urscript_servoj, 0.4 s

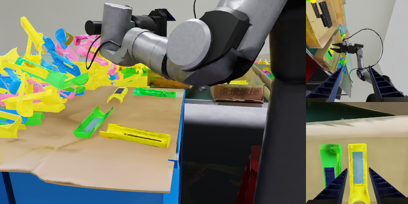R joints 24 -48 -24 -105 -63 73 -122, 196 -499 -12, 28 9 -96, 30 -95 0, 54. L joints -30 18 -12 -89 108 76 77, 327 -83 236, -9 -100 0, 0 0 100, 64. Camera 25 683 261, 42 -85 -32, -90 -44 0
servoj([0.4238, -0.8374, -0.4264, -1.8270, -1.0968, 1.2786, -2.1296]) # right
rq_move(122) # right
servoj([-0.5206, 0.3080, -0.2125, -1.5513, 1.8799, 1.3185, 1.3412]) # left
rq_move(97) # left

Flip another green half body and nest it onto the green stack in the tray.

servoj([0.4340, -0.8601, -0.4650, -1.8537, -1.1304, 1.3183, -2.1067]) # right
rq_move(117) # right
rq_move(96) # left
